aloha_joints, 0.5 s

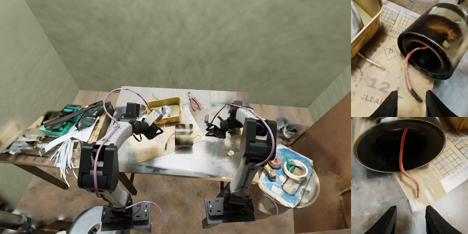R joints -11 109 69 -51 -44 -88, 347 -179 88, 13 69 -72, 97 -22 -4, 27. L joints -8 93 59 -28 39 30, 348 74 134, 27 -67 -70, -78 -57 25, 27. Camera -132 20 933, 57 -3 -82, -6 -100 0
[-0.144, 1.630, 1.023, -0.484, 0.672, 0.520, 0.30, -0.194, 1.907, 1.209, -0.886, -0.768, -1.533, 0.30]

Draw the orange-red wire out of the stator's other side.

[-0.144, 1.630, 1.023, -0.484, 0.672, 0.520, 0.31, -0.193, 1.876, 1.229, -0.917, -0.779, -1.532, 0.31]
